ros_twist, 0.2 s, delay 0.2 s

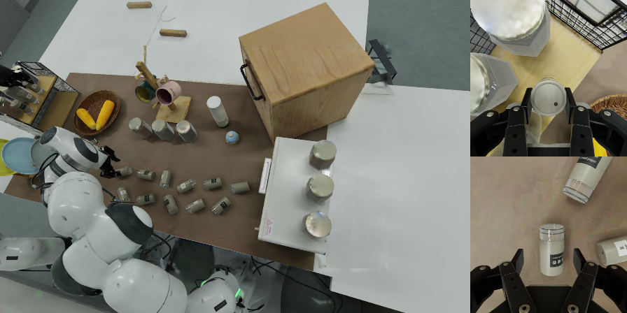R 411 186 67, 0 0 -100, -90 -43 0, 68. L 721 737 229, 28 22 -93, 59 -80 -1, 40. Camera 246 -572 936, 31 23 -92, 20 -96 -17

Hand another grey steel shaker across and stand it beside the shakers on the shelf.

right_twist: {linear: {x: 0.000, y: 0.000, z: 0.000}, angular: {x: 0.00, y: 0.00, z: 0.00}}
right_gripper: {position: 0.068}
left_twist: {linear: {x: -0.002, y: 0.000, z: -0.001}, angular: {x: 0.00, y: 0.00, z: 0.00}}
left_gripper: {position: 0.000}
